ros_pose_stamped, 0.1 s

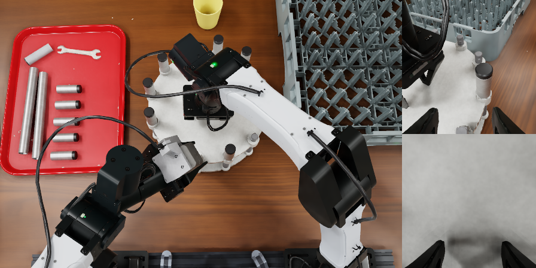R 330 24 119, 10 10 -99, 1 -100 -10, 47. L 209 44 201, 49 -76 -43, -86 -50 -10, 44. Camera 27 36 915, 30 -1 -95, -1 -100 0
right_pose: {position: {x: 0.3303, y: 0.0239, z: 0.1188}, orientation: {x: -0.997, y: -0.003, z: -0.052, w: 0.049}}
right_gripper: {position: 0.0473}
left_pose: {position: {x: 0.2086, y: 0.0438, z: 0.2006}, orientation: {x: 0.720, y: -0.443, z: 0.483, w: 0.228}}
left_gripper: {position: 0.0439}

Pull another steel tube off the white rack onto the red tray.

right_pose: {position: {x: 0.3231, y: 0.0140, z: 0.0915}, orientation: {x: -0.999, y: -0.003, z: -0.024, w: 0.023}}
right_gripper: {position: 0.0482}
left_pose: {position: {x: 0.2063, y: 0.0130, z: 0.1917}, orientation: {x: 0.730, y: -0.371, z: 0.511, w: 0.262}}
left_gripper: {position: 0.0450}
